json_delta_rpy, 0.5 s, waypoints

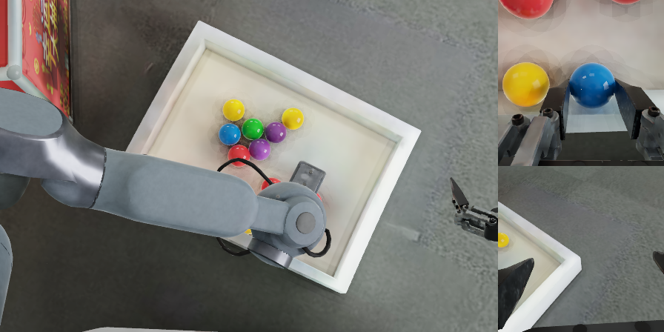R 310 -340 240, 79 21 -58, 27 -96 1, 101. L 217 -53 51, 0 0 -100, -41 -91 0, 38. Camera 122 -8 1188, 19 1 -98, 4 -100 0

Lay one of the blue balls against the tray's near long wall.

{"left": {"position": {"x": -0.6, "y": -0.8, "z": -5.7}, "rotation": {"roll": -0.1, "pitch": 0.1, "yaw": 0.1}, "grip": 0.32}}
